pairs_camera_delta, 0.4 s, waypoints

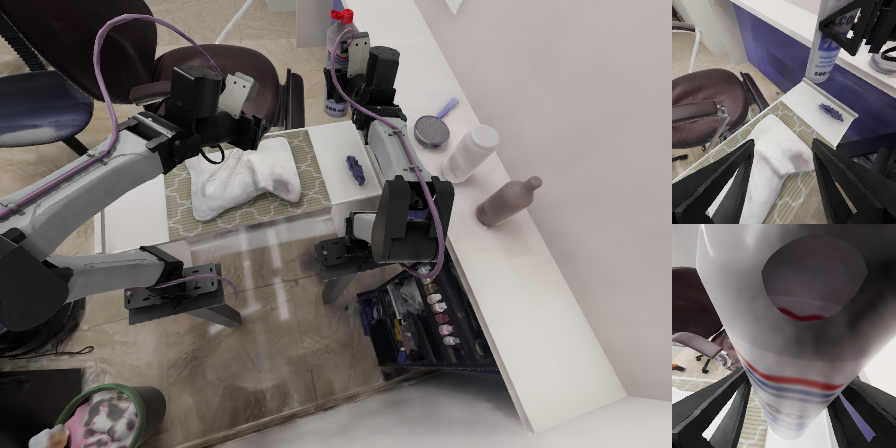R 11 -370 704, -41 -71 57, 91 -30 27, 67. L -183 -226 647, 35 -40 85, 89 43 -16, 59. Camera 780, 13 -39 -91

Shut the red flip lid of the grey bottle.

R: position x=-37 y=+10 z=+12 rotation rx=+2.3 ry=-5.1 rz=-11.8 grip=-41 | L: position x=-25 y=-19 z=-27 rotation rx=+5.4 ry=+1.8 rz=+6.7 grip=+1
